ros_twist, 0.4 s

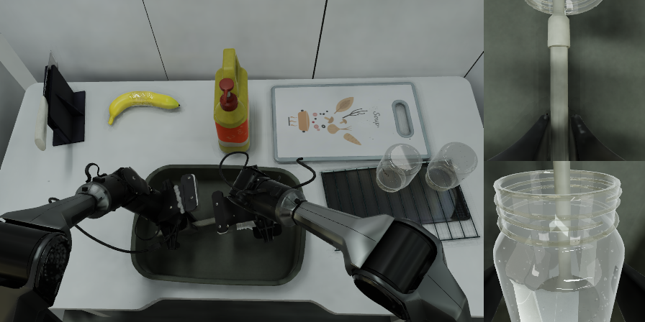R 300 0 50, 21 -12 -97, 96 22 18, 77. L 268 159 34, -1 -43 -90, -97 -21 11, 15. Camera -5 0 869, 46 6 -89, 3 -100 -5

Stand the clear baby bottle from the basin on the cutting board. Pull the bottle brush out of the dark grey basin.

right_twist: {linear: {x: 0.002, y: 0.002, z: 0.008}, angular: {x: 0.00, y: 0.00, z: 0.00}}
right_gripper: {position: 0.055}
left_twist: {linear: {x: 0.000, y: -0.002, z: 0.010}, angular: {x: 0.00, y: 0.00, z: 0.00}}
left_gripper: {position: 0.000}
